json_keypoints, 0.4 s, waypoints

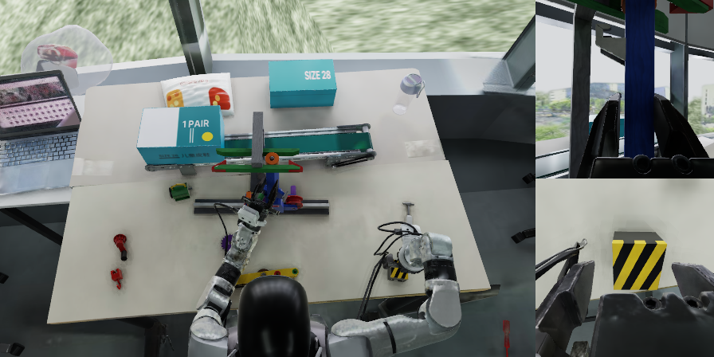R 198 -330 45, 0 1 -100, -15 -99 -1, 69. L 394 1 195, 74 -43 51, -50 -86 1, 24. Camera -30 8 1063, 45 0 -90, -3 -100 -2
{"right": {"points": [196.9, -330.6, 165.3, 204.3, -285.8, 45.7, 190.8, -373.6, 45.0]}, "left": {"points": [305.1, 52.5, 133.4, 383.3, -17.7, 195.3, 405.4, 20.2, 194.8]}}

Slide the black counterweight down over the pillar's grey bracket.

{"right": {"points": [191.3, -335.5, 154.7, 197.7, -291.1, 34.6, 179.9, -379.4, 34.8]}, "left": {"points": [305.1, 52.5, 133.4, 389.3, -7.4, 195.2, 399.4, 9.9, 195.0]}}
